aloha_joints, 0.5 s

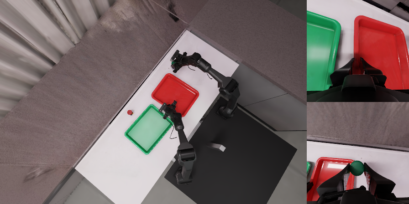R joints -5 115 -109 7 58 -11, 518 -307 210, 53 6 -85, 11 -99 -1, 37. L joints -46 121 -85 19 28 -66, 378 -52 47, 45 -23 -86, 3 -96 28, 16. Camera 347 167 1273, 11 -15 -98, -80 -60 0
[-0.800, 2.118, -1.478, 0.325, 0.485, -1.148, 0.16, -0.080, 2.004, -1.909, 0.118, 1.005, -0.199, 0.37]

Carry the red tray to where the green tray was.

[-0.811, 2.158, -1.468, 0.451, 0.378, -1.215, 0.32, -0.080, 2.004, -1.909, 0.118, 1.005, -0.199, 0.00]
